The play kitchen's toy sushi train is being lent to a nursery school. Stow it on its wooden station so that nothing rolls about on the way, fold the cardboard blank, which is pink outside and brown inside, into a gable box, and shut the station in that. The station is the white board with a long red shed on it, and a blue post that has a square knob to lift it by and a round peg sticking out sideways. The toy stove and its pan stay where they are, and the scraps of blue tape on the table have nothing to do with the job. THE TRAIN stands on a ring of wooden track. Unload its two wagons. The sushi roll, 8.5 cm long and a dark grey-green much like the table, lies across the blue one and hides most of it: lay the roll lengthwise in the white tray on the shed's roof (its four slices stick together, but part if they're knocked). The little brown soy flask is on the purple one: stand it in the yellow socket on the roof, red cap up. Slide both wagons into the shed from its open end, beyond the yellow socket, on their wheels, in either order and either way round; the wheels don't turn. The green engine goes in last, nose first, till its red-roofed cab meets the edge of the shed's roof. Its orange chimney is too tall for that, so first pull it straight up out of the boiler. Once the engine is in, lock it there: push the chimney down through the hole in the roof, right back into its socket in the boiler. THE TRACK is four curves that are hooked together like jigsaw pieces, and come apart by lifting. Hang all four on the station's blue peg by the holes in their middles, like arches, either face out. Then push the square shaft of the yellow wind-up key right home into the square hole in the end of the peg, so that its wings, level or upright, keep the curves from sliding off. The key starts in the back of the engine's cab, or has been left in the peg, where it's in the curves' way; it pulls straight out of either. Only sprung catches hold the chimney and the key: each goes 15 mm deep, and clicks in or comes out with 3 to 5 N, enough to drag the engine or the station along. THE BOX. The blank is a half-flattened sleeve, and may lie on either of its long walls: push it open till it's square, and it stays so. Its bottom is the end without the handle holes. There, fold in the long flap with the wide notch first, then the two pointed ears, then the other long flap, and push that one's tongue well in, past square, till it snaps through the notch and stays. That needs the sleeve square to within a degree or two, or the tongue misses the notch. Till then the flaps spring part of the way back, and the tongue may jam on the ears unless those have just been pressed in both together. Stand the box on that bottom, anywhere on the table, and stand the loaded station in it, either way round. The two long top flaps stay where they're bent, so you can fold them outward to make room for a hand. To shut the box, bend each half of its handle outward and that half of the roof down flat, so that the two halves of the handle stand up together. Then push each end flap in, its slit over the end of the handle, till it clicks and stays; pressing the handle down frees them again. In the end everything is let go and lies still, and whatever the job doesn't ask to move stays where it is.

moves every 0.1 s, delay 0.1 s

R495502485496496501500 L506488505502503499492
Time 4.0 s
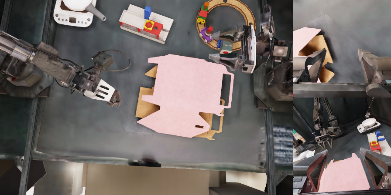C579 R547667325402512514517538591068 L473715294542590488420543541069

R491504471493491501500 L513477510504506498492
R488505461491488502500 L519468513505506496495
R490506460491489501500 L527467517505506495488
R491505459490490500500 L532469517505508496488
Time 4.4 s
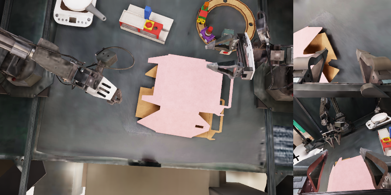C579 R544668317401510504508546588068 L475710297541590489423541550059

R492506457489491499500 L536471519506509497493
R494503471493494500500 L526481514504505498500
R496503473493495499493 L528487514504506497489
R497505471493496498493 L535488516505508496489
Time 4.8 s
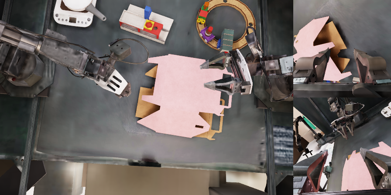C579 R542671305401512493501556583067 L484703301542590490430539560048

R498507460493494498500 L542488520505509496494
R498504468494495499500 L533489517504506496500
R500504469495496498500 L533490517504507496488
R502507469496497497500 L537491518506509496488
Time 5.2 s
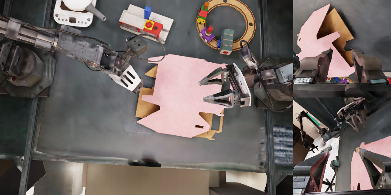C579 R541676294402515487500563578062 L495702306543590491438536570037

R505511460496496495500 L541492521506510496493
R503506470497497497500 L531491517504506497500
R505507472498498497494 L531491517504507497488
R508511473499499496494 L535490518506509496489
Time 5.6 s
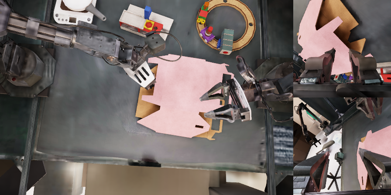C579 R543681283404521483501567575061 L506703310543590491448532579026

R512514465500498495500 L541490522506510496494
R509509473500498497500 L531490518504507496500
R512511477502499497500 L531489518504507496490
R515515478504500496500 L535489519505509496491
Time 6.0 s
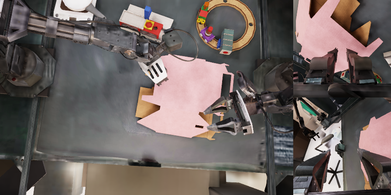C579 R547687275406528482506567574057 L516703315543590492459528587015

R521519472505499495500 L539489522506511496500
R515512478504499496500 L530488519505507496500
R517514483506500496494 L531487519505507496493
R520518486509500496494 L536486519506510495493
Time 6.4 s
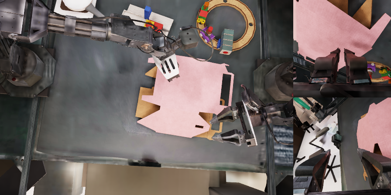C579 R553695268408536484511562578055 L527704319543590492470522593004

R527522482510499496500 L540487522506511495500
R520515486508499497500 L531485519504507495500
R519516493509499498500 L531485520504507495500
R520519499511500498500 L536484521506510494500
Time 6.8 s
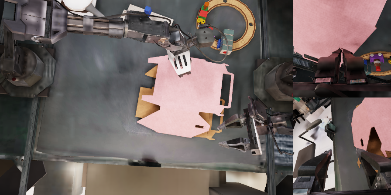C579 R560703264411543489515552584051 L538704324543590492483517597000

R525523499513500498500 L540485523507512494500
R525523506515500499500 L541487525507512494500
R523521513516499500500 L541488524507512493500
R520520517516499501500 L539489523507512493500
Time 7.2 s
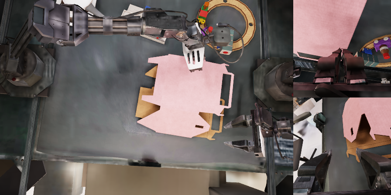C579 R568711265412548497518537591051 L551706329544589492500509600000

R518518521516499502500 L534492521507511493500
R514514523516500502500 L529494517506509494500
R512511520514499502500 L524492515505508494500
R509508517512499502500 L520490513504506494500
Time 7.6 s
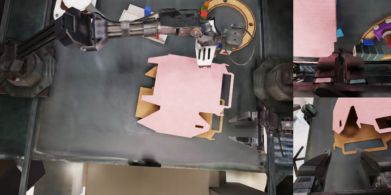C579 R575718271412547506518521596051 L562711334546589492515501599000

R507506515510499502500 L513483510502502494500
R505504514508499502500 L508478507501500494500
R504503513508499502500 L507475505500499494500
R504502511507499502500 L506475505500499494500
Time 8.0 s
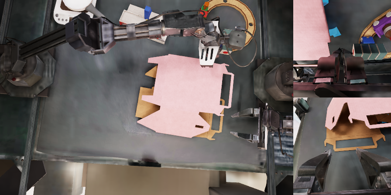C579 R577721275412545511518510598051 L565713335546588492519499598000

R504501511506499502500 L506475504500499494500
R503501510506499502500 L506475504500499494500
R503501510506499502500 L505476503500498495500
R502500509505499501500 L505476503500498495500
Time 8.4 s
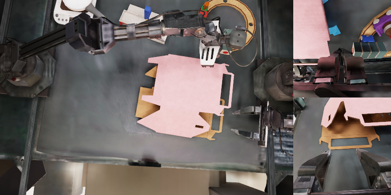C579 R579722277411543514518504598051 L565713335547588492519499598000

R501499506503499501500 L505476503500499495500
R500498505 L504476505500499495500
R500498504 L504476505500499495500
R500498504 L504479503500499495500
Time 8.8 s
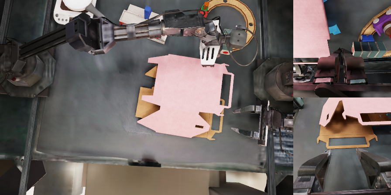C579 R579722278411543515518502598051 L566712335548588492518499598000

R500498504 L503479503500499496500
R500499502 L502483503500500497500
R500499502 L500491502
L500495502
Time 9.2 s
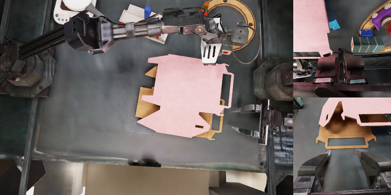C579 R579722279411542515517501599051 L567708335550586492518499598000

L500497500
hold
hold
hold
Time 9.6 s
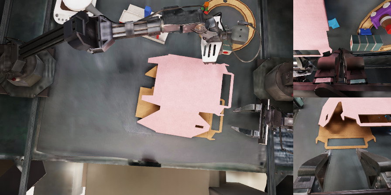C579 R579722279410542515517501599051 L567707336551586492517499598000

hold
R487503502499501500500 L502507500500500499500
R474506504498502499500 L504514500501500497500
R466508509500503499500 L502523501
R465509509 L500527499
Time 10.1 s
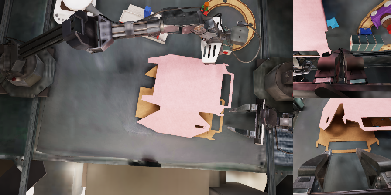C579 R574723279410542514517502599051 L568709336553584492517498598000

R466509504500500500500 L497535496500500502500
R466509500 L496541495500500504500
R473510498 L495532495500500504500
R480511496498499501500 L494525495499500505500
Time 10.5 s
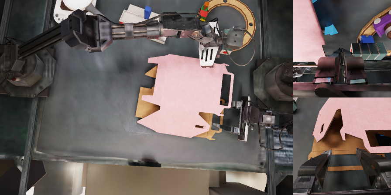C579 R563725282411542516518501598051 L568716336554584493517498599000

R488512494 L496518496499500504500
R492512497499500500500 L498513497500500502500
R495508498 L498509488
R497507499 L497506477
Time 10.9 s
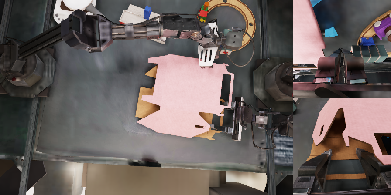C579 R559728282410540514516502599051 L567718336553585493517498599000

R500507501501501498500 L495499472
R501507502502501497500 L496491471499501502500
R501507503502501497500 L496490473
R501507502502501497500 L496490470
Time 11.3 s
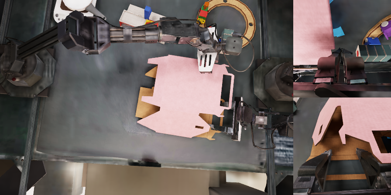C579 R559728282409540513516502599051 L566716332552585494515498599000

R501507502501501497500 L498489465
R501507502501501497500 L498489462
R501507501501501497500 L498492461500503500500
R501507502501501497500 L497496461
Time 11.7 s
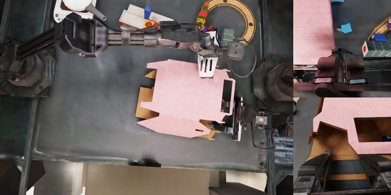C579 R559728282409540513516502599051 L565712325552585494515498599000

R501507501501501497500 L496499463
R501507501501501497500 L495503464
R501507502502501497500 L498503474500502500500
R502508503503501497500 L500504485500502499500
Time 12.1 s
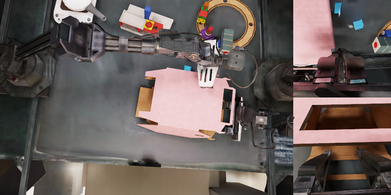C579 R559728282409540513516502599051 L564709317552585494516498599000

R505501502502501497500 L493505505
R508494500501501497500 L485504519500499499500
R508490499 L481505528
R511487504 L472505527502496497500
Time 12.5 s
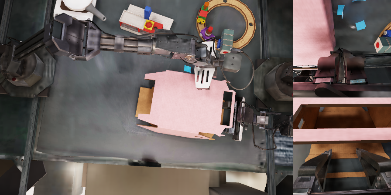C579 R560727282410542515517500599051 L561709317554584492517498598000

R514486509498501500500 L464504520503494494500
R516486513 L459503511503495492500
R511490509 L470505504502497495500
R508493513500503502500 L469508503502498494500
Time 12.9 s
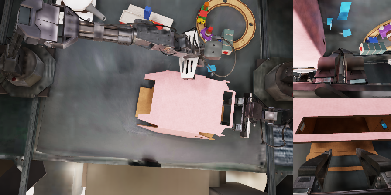C579 R565722285410542515517502598051 L551706325562579498511494599000

R506495520501507503500 L464509505502498493500
R507494524501509504500 L459507507502498490500
R505496519501507503500 L469508506501498493500
R502498517501508504494 L468510506501498493500
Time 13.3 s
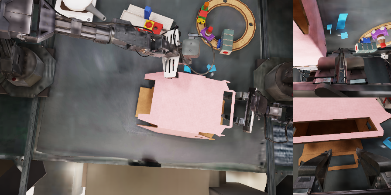C579 R568720291410539522524502597051 L540705327571571501508491599000

R500499517501511504494 L462512506501499492500
R499499519501513505500 L458510506501500489500
R498499513500510504500 L468511504501500493500
R498500513500511504495 L467512502499499493500
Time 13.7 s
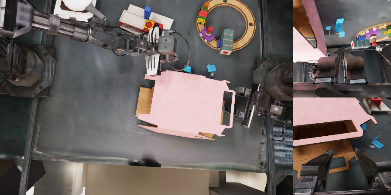C579 R569719297412534532534501594046 L528703330580560501506490599000

R499500515500512504495 L462512499498499492500
R500500519501513505500 L457511498498500490500
R500500514500510504500 L467513498499500493500
R500501513501509504495 L466514497498501493500
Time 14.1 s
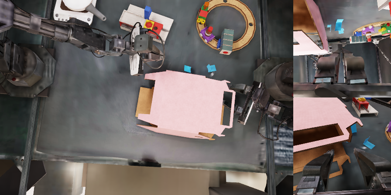C579 R569718303414529543545502589041 L517701330588548501504491599000

R499502512501509503495 L462515495497501493500
R499501513501510503500 L461514494497502493500
R499501512500509503500 L465514494497502495500
R500502507500506502500 L470516495497501497500
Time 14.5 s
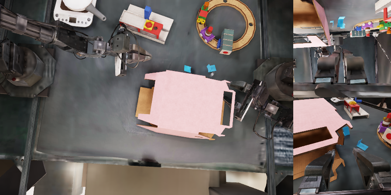C579 R569718307418525551553501585037 L506699329593535498505493600000

R500502503 L475519495497501499500
R500502500500501500500 L479519496497501501500
R500502499 L482519497497501502500
L484519498498500502500
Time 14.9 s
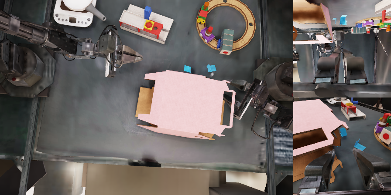C579 R569718309419524554555501583037 L499699328596529496505495600000

R499502499500500500500 L485520497498500503500
R500502500 L486520497498501503500
L486520497498501503500
R500501499500499499500 L486519497498500503500
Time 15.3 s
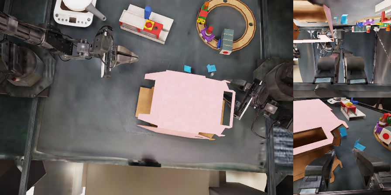C579 R569718309419524554556501583037 L496699327597526496506496600000

L489520498498500505500
L492520498498500505500
L494520497498501506500
L494520498498501506500
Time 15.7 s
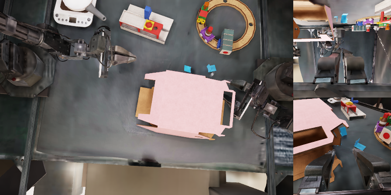C579 R569719308419524554555501583037 L495699327597524496505496600000

L494521498499500506500
L494520499499500506500
L495517498499500505500
L497512498499501503500
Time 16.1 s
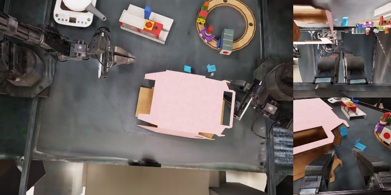C579 R569719308419525553555501583037 L494701327596527495505497600000

L498507499
L499502500
hold
hold
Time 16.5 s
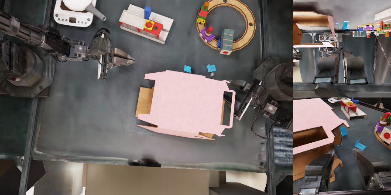C579 R569719308419525553555501583037 L493704327596529494506498600000

hold
R488499504499498502500
R475498507497496504500
R470498511498495504500
R471500511500494503500
R472501506500491502500
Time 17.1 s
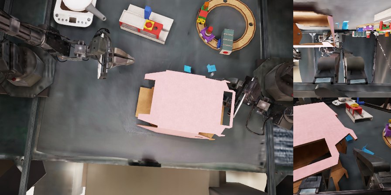C579 R561718310415523548550506586037 L493704327596529495506498600000

R474502506499489501500
R476503507500488500500
R476502506500487501500
R478503503499488501500
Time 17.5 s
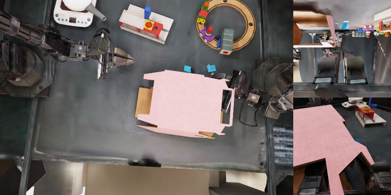C579 R551718312409521536538507592037 L493704327596529495506498600000

R481503503498491501500
R485502500498492501500
R488502500499494501500
R490500499499497501500
